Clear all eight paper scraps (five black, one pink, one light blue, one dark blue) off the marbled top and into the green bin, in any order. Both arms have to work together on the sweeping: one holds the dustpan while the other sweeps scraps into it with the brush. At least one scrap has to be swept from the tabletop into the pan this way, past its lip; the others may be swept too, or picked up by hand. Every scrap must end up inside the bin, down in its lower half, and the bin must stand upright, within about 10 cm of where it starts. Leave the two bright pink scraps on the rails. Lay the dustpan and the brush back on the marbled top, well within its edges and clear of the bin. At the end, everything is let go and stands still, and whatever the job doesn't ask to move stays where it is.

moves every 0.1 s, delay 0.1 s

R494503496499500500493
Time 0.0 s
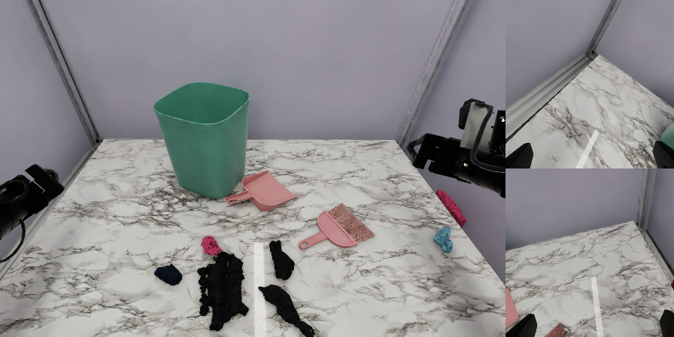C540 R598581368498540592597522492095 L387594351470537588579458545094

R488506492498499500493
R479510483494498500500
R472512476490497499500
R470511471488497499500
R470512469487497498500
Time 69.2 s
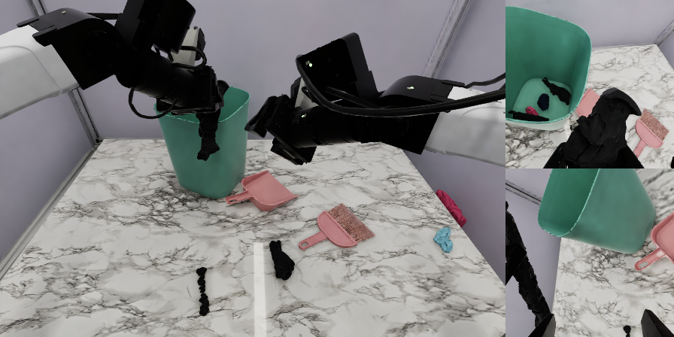C540 R504566355441553561571570508065 L482555371537560571593477471038

R498512480499501494500 L492433527522503488490
R493520475499501492500 L490430534524502488490
R490524475499500490500 L491430537526503488490
R494520482499501491500 L496441528522503491490
R491525484498502489500 L497448529523504493490
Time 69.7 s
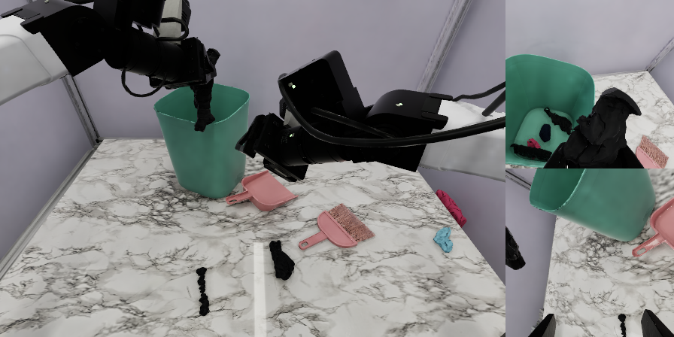C540 R499571347442557559575566510065 L477545383541545579591474468038

R489533485498502487500 L496449530524504494490
R483540481498502484500 L493451536528505495490
R479538477498500484500 L489456541529504497490
R480532478500501484500 L490468541530504500490
R482528481501502483500 L493477539530504502490
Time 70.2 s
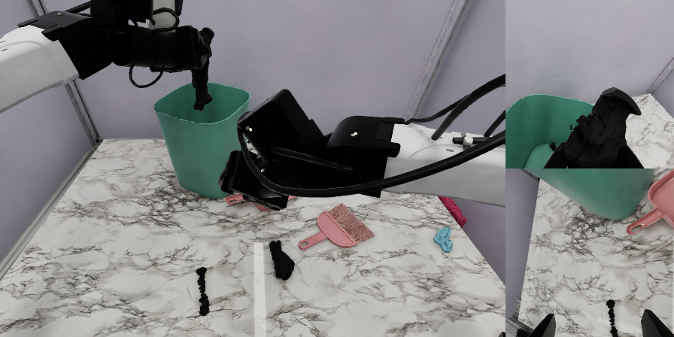C540 R492584339449567554583554511065 L474540396542529586590479463038

R485529482502502482500 L495486534529505503490
R486531481502502480500 L494488530529505504490
R489535480503502478500 L495488523527504503490
R491535479503502477500 L496488517525504502490
R494536479505502477500 L499486510521503500490
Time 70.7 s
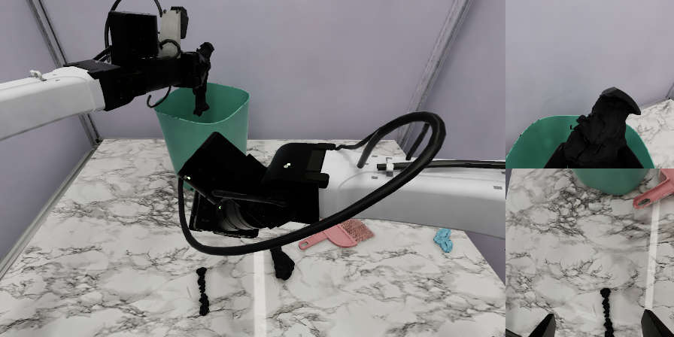C540 R482596331461575553592538514065 L471551410543517589590493458038

R498536479505502476500 L501484505518503498490
R501536480507502476500 L500479502516502497490
R502536481507502476500 L499476501514502497490
R505538483508501478500 L499473500513502497490
R506539486508501479500 L498471499511502498490
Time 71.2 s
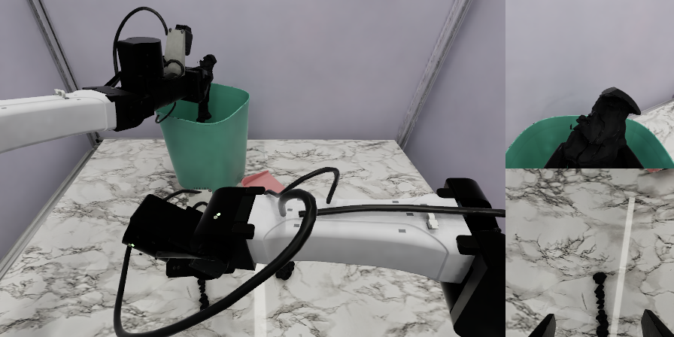C540 R475611322477581554597516518065 L472557413544511589590497456038

R509536493507502484500 L498472498510501498490
R508531499507502489500 L497473498509501499490
R508526503506503493500 L497474498509501498490
R506525504506503495500 L497474498509501499490
R504527505506503496500 L497476498508501498490
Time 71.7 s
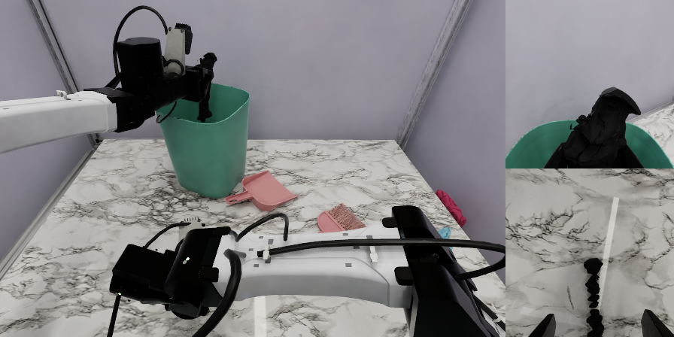C540 R475625318487582555598502519065 L472556413545508589589498455038

R504528505505502496500 L497480498506501499490
R505522504505502496500 L498484497504501499490
R504516504505502497500 L499488497
R503512504505502497500 L500490496
R504513504505502497500 L499491497
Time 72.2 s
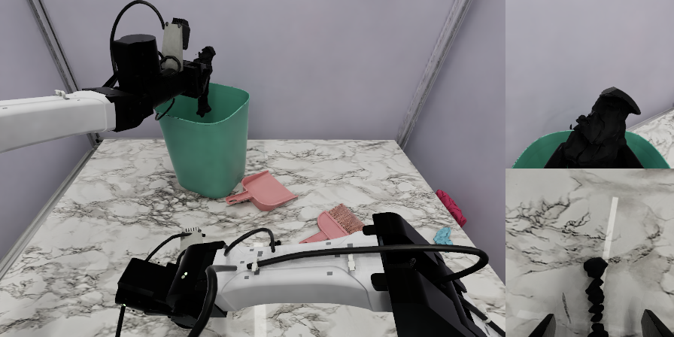C540 R474632318488582556598502519065 L472553413546503589589500454038

R506512503505502496500 L499491497
R507513503505502495500 L499491497
R507512503505502495500 L499491497
R507511504505502496500 L499493498
R507511503505502496500 L499496499
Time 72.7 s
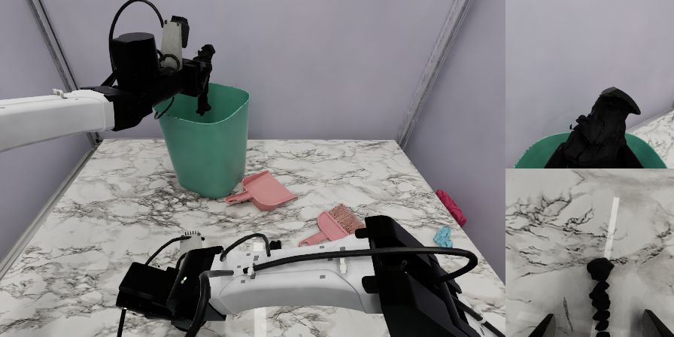C540 R473636319487582556598502519065 L472551413546502589589500454038

R507510503504502496500
R507508503504502496500
R508507503504502495500
R508506502504502495500
R508505502504502495500
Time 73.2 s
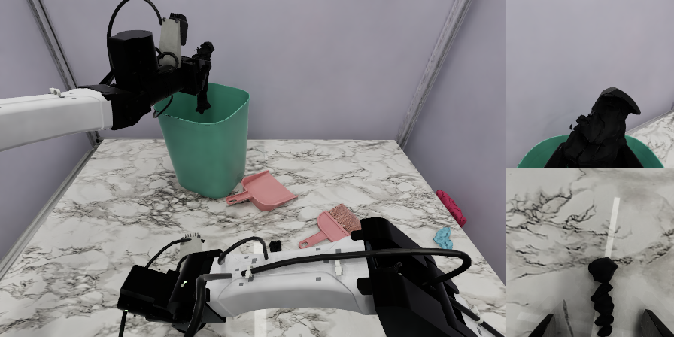C540 R473637319487582556598503519065 L472550412546501589589500454038

R508504502504502496500
R508503502504502496500
R508503502504501496500
R507503501503501496500
R506503500502500496500
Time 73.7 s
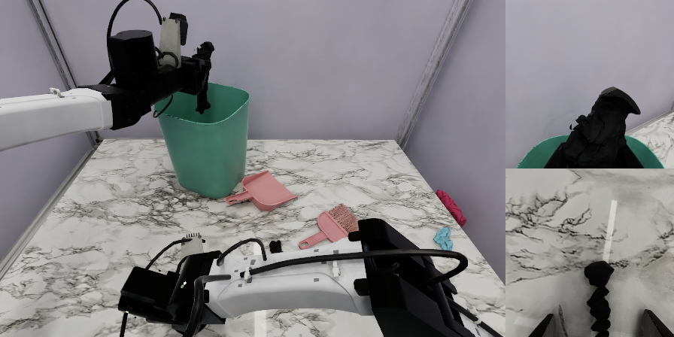C540 R474637320489580559598501517065 L472550412546501589589500454038

R505503499501500497500
R505503498 L500502501
R504503498
R504504498
R503503498
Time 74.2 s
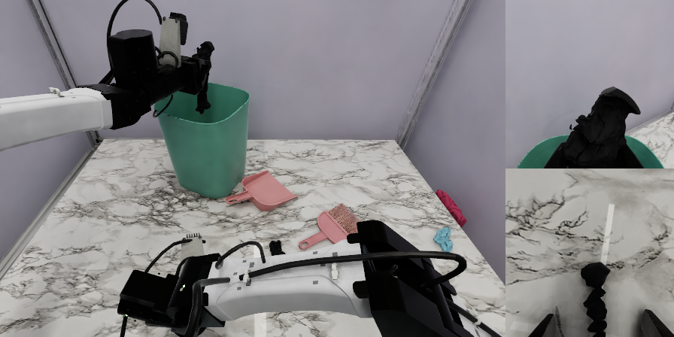C540 R474637320490579561599500517065 L472550412546501589589500454038

R502503499
R502503499
R502503499
R502503499
R502503499
R502503499
R502503499
R501503498
R501503498
R501503497
R501503498498499499460 L501501500500500500540
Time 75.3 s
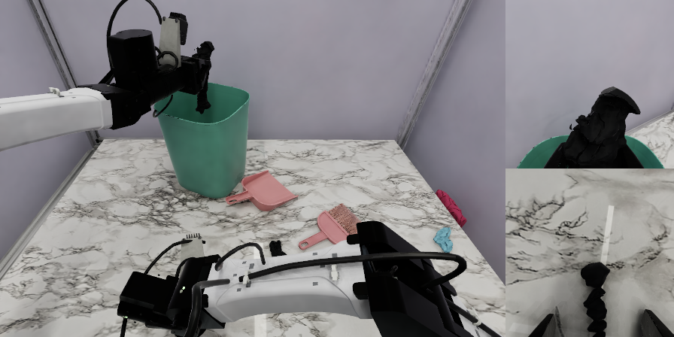C540 R474637320490578561599499517065 L472550412546501589589500454038

R501503497498499499460 L501501500500500500540
R503502498498500498460 L501501500500500500537
R505502499499500497473 L500501500500500500505
R505502500499500497479
R506502501500500497491
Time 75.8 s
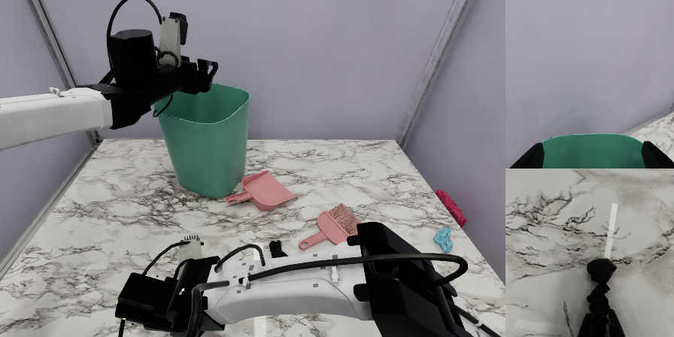C540 R473637319488579560598502518009 L472550412546501589589500454076

R506502501500500497491
R506502501500500497491
R506502501500500497491 L497492495500500501475
R506502501500500497491 L494482490499500502475
R506492501500500497491 L487481478499501504483
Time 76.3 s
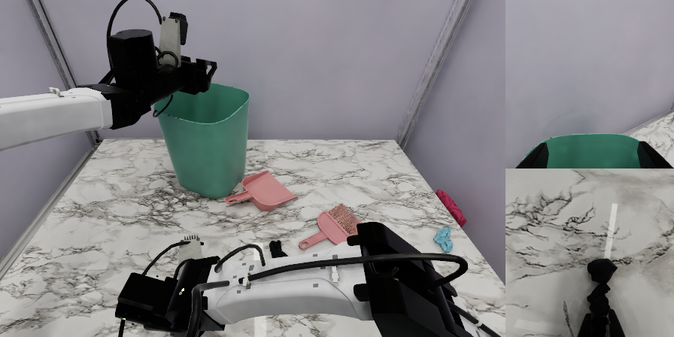C540 R473637319488579560598502518009 L472550412546502589589500454061

R506482501500500497491 L480478467499502506500
R506468501500500497491 L475480460500502507500
R504453501 L476491459500503507500
R498444503 L481504466498503508500
R488431510503500508491 L486520473496503508500
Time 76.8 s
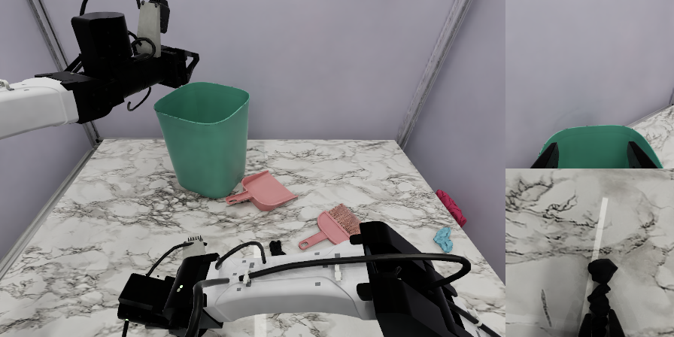C540 R478636317496582557598491519009 L464543402546504589588504454052

R482424517505500513491 L488527476495503509500
R482421522506500514491 L488528475495503508500
R483431521506501514491 L491518480497503506500
R484440518506501514491 L494507485499503504500
R486440521507501515491 L493508484499503504500
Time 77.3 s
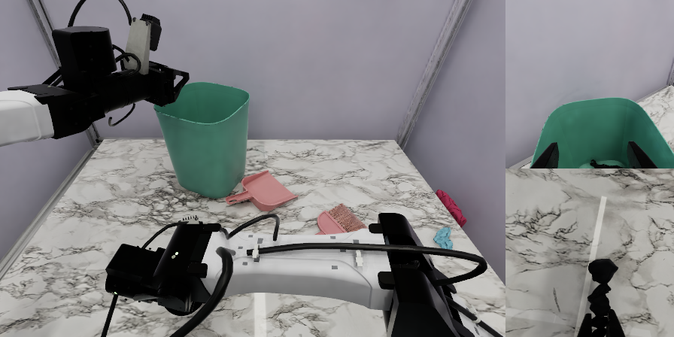C540 R477623319496583556598491520009 L460549395548511587587508451052

R485434526507500517491 L491516480498503505500
R483434525508500519491 L492516482498502505500
R482424530509500522491 L491515480498503505500
R482430524509500521491 L494509485499502503500
R480433519508500520491 L495511487499502503500
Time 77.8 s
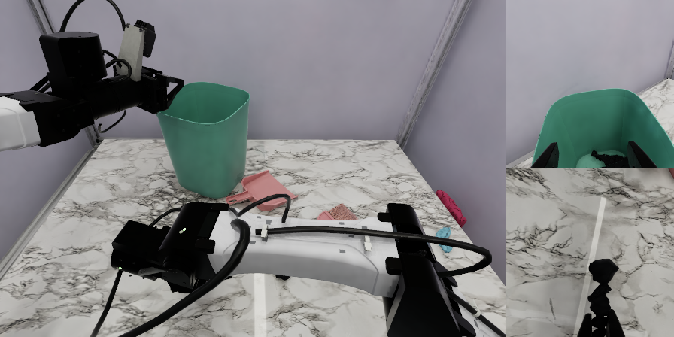C540 R479619324496583555597491520009 L458552390549514586586511450052

R480427524509500523491 L494514485498502503500
R480431522509500522491 L495513487498502503500
R484426528510500523491 L492517483498503504500
R483429525510501522491 L494511487499502503500
R481433521510501522491 L496510489499502503500
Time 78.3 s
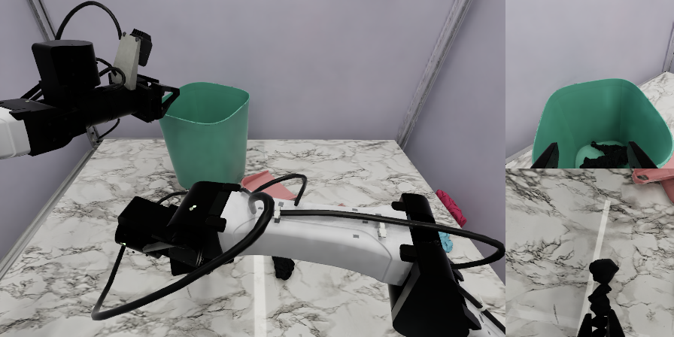C540 R478613328492583556597495522009 L456555387550516585585512448052

R481426525511501524491 L495512486499502503500
R481429521510500523491 L496512488499502503500
R482430520510501523491 L496512489499502502500
R482431518510502523491 L498505493
R481433516510502522491 L498506493
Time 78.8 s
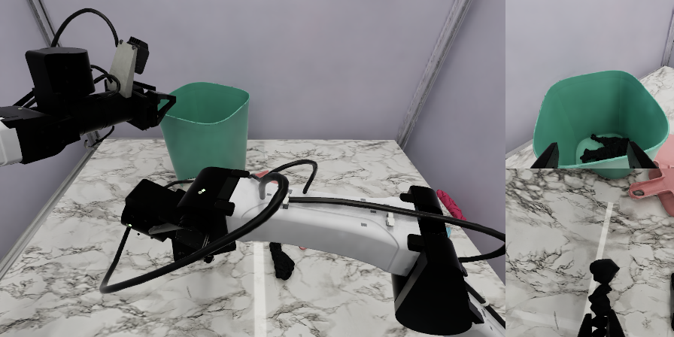C540 R479610331490582556597497523009 L454558384550518585584513447052

R481422523512501525491 L496513488499502502500
R483424523512501524491 L496512488499502502500
R485430522511501522491 L497508490
R486422527512501524491 L496509488500503502500
R485426523511501523492 L497510489499502502500
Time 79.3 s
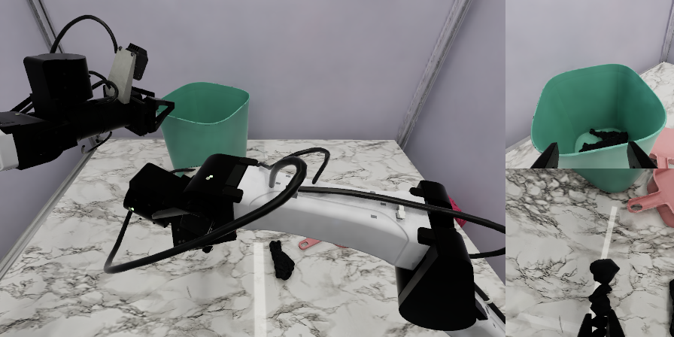C540 R478605334486581557597500523009 L454560383551520584584513446052

R484428520511501524491 L497509490499502502500
R484429517511501523491 L499504493
R485420522512501525492 L497512488499503502500
R486425521512501524492 L497512489499502502500
R487428521512502523492 L497512489499502502500
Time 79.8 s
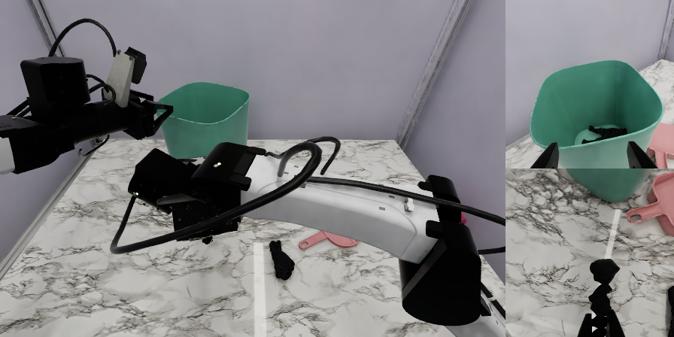C540 R478602337483580557597503525009 L453562381551521583583513445052

R487430518512502522492 L498505493
R487432515511502521492 L499505494
R488423522512501524492 L499514489499503502500
R488423522512501524492 L499514489498503502500
R489425521512502523492 L499511491499502502500
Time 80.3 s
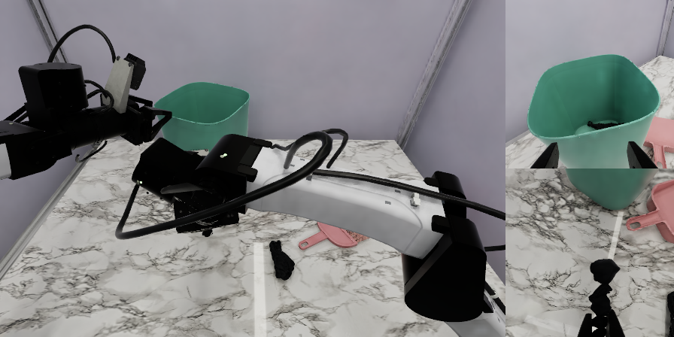C540 R478599339480579558597506525009 L452565379552523582582514444052

R489428518512502523492 L500502496
R489419522514501525492 L499510492499502502500
R488421521513501524492 L499510492
R490423520513502523492 L499509493
R490429517512502522492 L500505495
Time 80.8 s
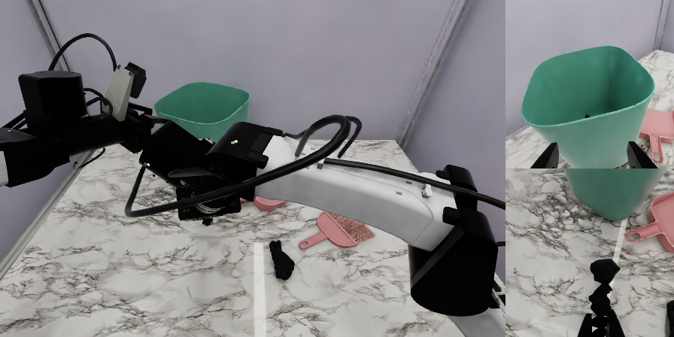C540 R478595342476577559596509526009 L452567377553524581581514443052

R491421522513501524492 L499512492498502501500
R490421521513501524492 L499512492
R491423520513502523492 L499511493
R492425517513502522492 L500505495
R490428513512502522492 L500503496
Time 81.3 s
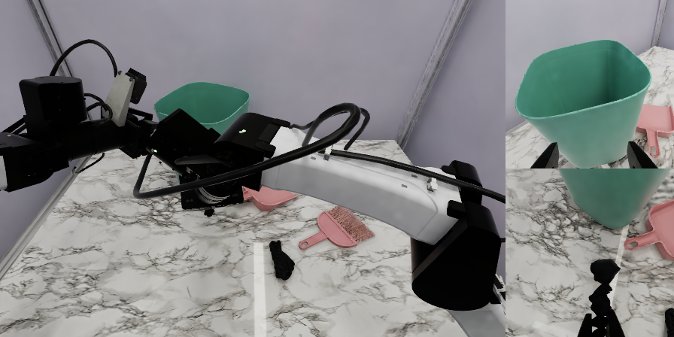C540 R478592345475576559596511527009 L452570376554526580580514442052

R489428512512502522492 L500503496
R490429512512502522492 L500503497
R491431512512502521492 L500504497
R495431519512501520492 L503511495499502501500
R498439527512501518492 L506518492498503501500
